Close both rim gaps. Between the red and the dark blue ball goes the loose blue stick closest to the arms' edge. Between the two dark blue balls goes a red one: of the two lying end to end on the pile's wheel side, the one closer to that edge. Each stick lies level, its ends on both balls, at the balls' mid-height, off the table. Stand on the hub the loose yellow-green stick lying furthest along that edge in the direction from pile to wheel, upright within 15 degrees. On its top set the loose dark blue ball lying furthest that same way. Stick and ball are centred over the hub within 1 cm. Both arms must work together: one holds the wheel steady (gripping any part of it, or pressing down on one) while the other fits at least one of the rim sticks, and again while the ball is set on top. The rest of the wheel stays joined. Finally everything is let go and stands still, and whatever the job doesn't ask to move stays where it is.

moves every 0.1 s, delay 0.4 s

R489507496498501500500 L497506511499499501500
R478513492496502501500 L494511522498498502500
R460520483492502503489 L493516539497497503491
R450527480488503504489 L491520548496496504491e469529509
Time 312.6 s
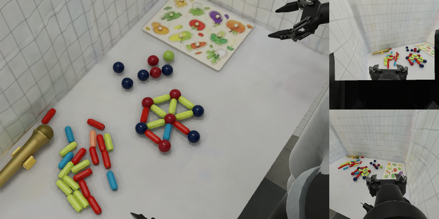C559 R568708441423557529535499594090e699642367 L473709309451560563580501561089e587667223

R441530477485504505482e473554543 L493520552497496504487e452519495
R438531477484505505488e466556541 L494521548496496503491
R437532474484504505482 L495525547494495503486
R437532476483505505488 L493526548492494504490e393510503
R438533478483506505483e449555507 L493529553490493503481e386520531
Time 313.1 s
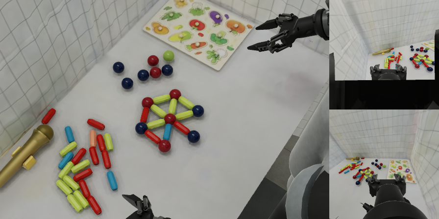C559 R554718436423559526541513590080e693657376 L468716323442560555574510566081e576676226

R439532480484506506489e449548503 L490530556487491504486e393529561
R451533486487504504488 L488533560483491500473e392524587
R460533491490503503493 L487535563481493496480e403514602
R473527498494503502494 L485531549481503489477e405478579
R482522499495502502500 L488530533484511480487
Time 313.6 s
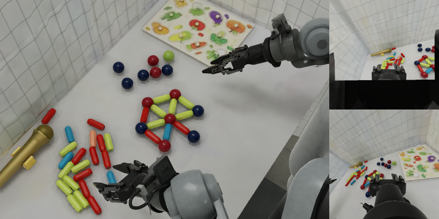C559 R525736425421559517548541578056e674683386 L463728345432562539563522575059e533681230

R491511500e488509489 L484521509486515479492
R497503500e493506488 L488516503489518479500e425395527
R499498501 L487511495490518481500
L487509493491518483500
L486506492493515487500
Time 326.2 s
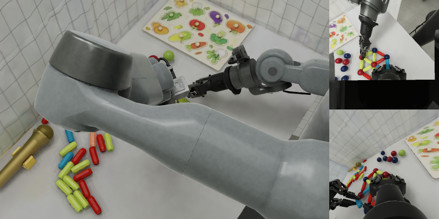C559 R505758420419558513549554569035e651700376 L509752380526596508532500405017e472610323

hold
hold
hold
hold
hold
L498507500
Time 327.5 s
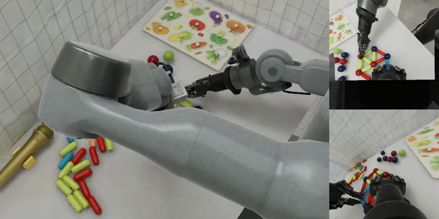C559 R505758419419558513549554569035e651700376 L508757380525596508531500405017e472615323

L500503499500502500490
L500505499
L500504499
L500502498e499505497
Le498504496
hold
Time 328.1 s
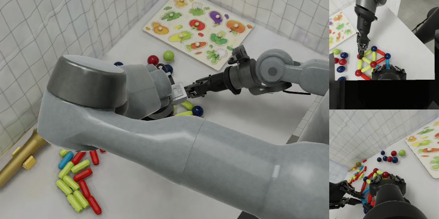C559 R505758419419558512549554569035e651700376 L508758381526596509531500405017e471618321

hold
hold
R500500500500500500514 L500501499500501500514
R500500500500500500510 L500501499500501500510
R500500500500500500509 L500500499500501500508
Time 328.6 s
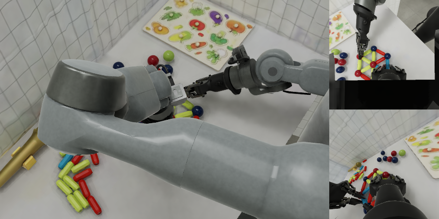C559 R505758419419558512549554569035e651700376 L508759381526596509530500405017e470620320

hold
hold
hold
hold
R506488503 L500486501500498500500
R512476506501499500500 L500472501499497500500
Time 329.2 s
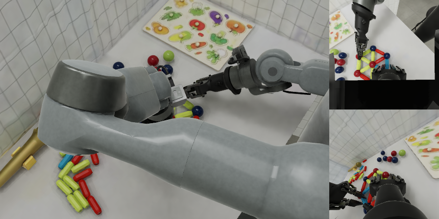C559 R505758419419558512549554569044e652700377 L508759380526596508530500405026e470619320

R513469526510491500500 L486465502497484501500
R511470542518483501500 L474466502495472502500e491491469
R504483554522481501500 L463479502495467503500e491501470
R498497554521482500500 L463490504495466503500
R497511538515488499500 L460499502494465503500
R499516525510492499500e491499516 L460501503494464503500
R500512508504496499500e493506496 L459502503494464503500e505485517
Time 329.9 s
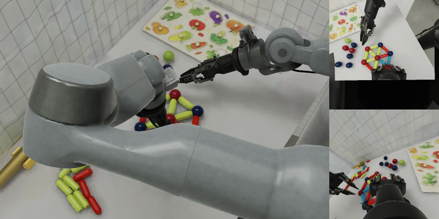C559 R508747428417555507536544582044e657696388 L500746381521597509555496417026e468613313

R499504505 L459502503494465504500e511470533
L450501501493466506500
L450503499493466505500
Re496507489 L454507500494470505500e515489535
Re495508486 L458510500494475505500e516496535
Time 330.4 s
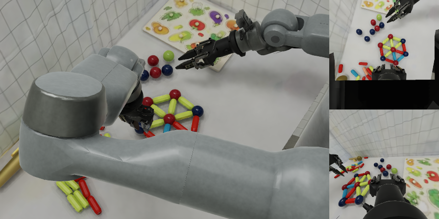C559 R508750442416554504522526594044e656692402 L483745383511599509594492468026e468613311

L470514499496482504500
L482518498497487503500
L495513497498493500500
L499505499
L498500499
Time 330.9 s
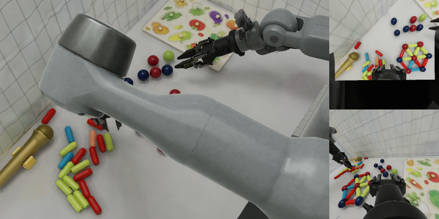C559 R507750442416554504522527594044e654694399 L463748384502600502598498521026e475606327

hold
hold
hold
hold
R494507499 L500507499
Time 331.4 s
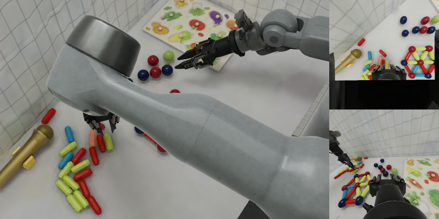C559 R508750442416554504522527594044e654695399 L460752384501600500596499529026e476610330

R488515497 L500514499500501501500
R483516497 L501518498
R482514498e477514488 L500517499
R484511500e478514485 L499513500
R486508500 L499511500
R490505501 L499507500
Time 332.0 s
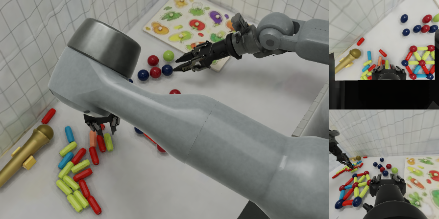C559 R505755441416555504522527594044e650696398 L461756383500600500596500529026e476613331

R492503501 L500505500
R495501499500499501460e491506490 L500503501500501500474
R497499499500499501460e493505490 L500502500500501500474
R498498501500501501465 L500501500500500500484
R499499500500501500465 L500501500500500500484
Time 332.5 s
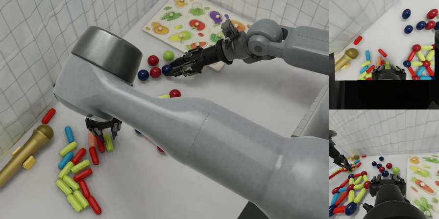C559 R500760442416554504522527594044e644700394 L460761383500600500596500529026e476617332

R499499500500500500465 L500501500500500500484
R499486499 L500489499
R500473500501499500490 L500476499502500500490
R511462493509494500490 L501460502513500504490
R522459483515489499490 L505452504523500508490
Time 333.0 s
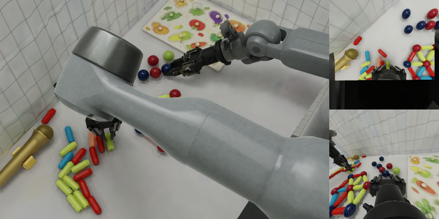C559 R499760441416554504522527594035e642701393 L460761383500600500596500528017e476616331

R532474474516488498490e540482499 L523456503527500508490
R535486470515488498490e540481493 L537465507529501508490
R530496475510492498490 L547478508530501507490e486508446
R523497483506495499490 L548487508530501508490e486528457
R512498492503498500490 L550496508530500507490
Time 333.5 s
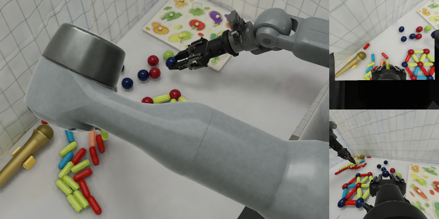C559 R504746437416554503512514598035e650697394 L458745386490597523596502529017e471603318

R505500499 L549499510530500507490
Re497505491 L546502507529500507490
R500499502e496506489 L545503508528500507490e502579497
L542505508526500507490e509587489
L535506508525498507490
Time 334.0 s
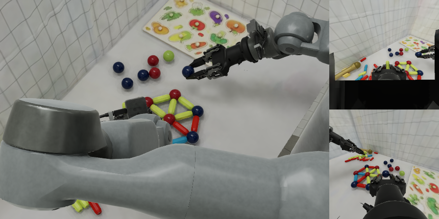C559 R514743427417556501501501600035e663691391 L478733393474560575595503530017e466615298

L530512509522498506490
L526519509519499505490e531578484
Re496505491 L511522504512499504490e529562469
Re495505490 L497523498506497503490
L493511499503498502490
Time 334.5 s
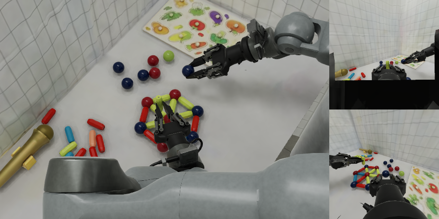C559 R514743427417555501502501600035e662692389 L497733398470518594595501530017e469647297

L497504500e506509490
L497499501e502503493
hold
hold
hold
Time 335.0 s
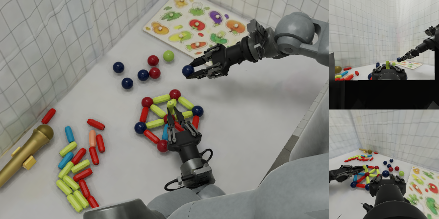C559 R514743427417555501502501600035e661693387 L502741399469502595595500531017e480670290

hold
hold
hold
hold
L501504499
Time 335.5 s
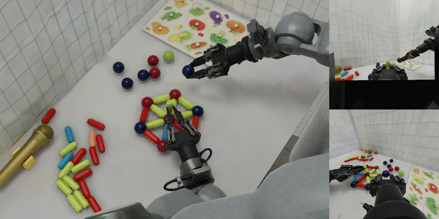C559 R514743427417556501502500600035e661694387 L502741400469501595595500531017e480671288

L501508497500500498490
L501506498e508510486
L498503498e505506490
hold
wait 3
L501502501
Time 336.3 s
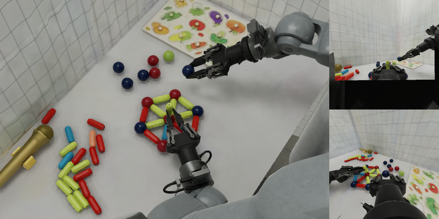C559 R514743427417556501502500600035e661694387 L502743399469502595595499531017e482673284

L501504502
L501504501e509510487
L500503500e511511482
L497506498
L498507500
L499506500e508508493
L500504499e507506492
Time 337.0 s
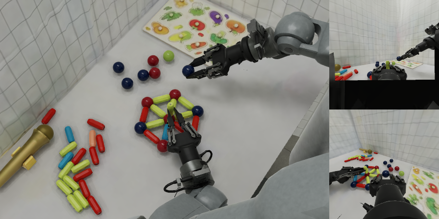C559 R514743427417556501502500600035e661694387 L503744399470502595595499530017e484675282

L498502498
L498502499
L498502499
L498502499
L499502498
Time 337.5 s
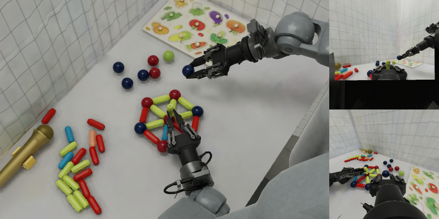C559 R514743427417556501502500600035e661694387 L502745400469501595595498531017e486678278

L499502499
L499501499
L499496499
L499491499
L500488500e504501484
L503486503e507503483
L503490502
L504493503
L504495503
L504495503
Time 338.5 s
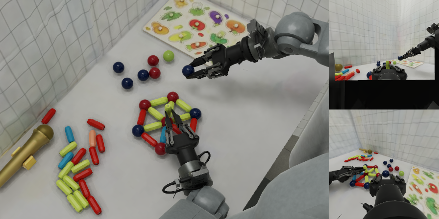C559 R514743427417556501502500600035e661694387 L501744399468503595595500532017e486677275

L504495503
L504495503
L503497502
L502498501
L501499501
hold
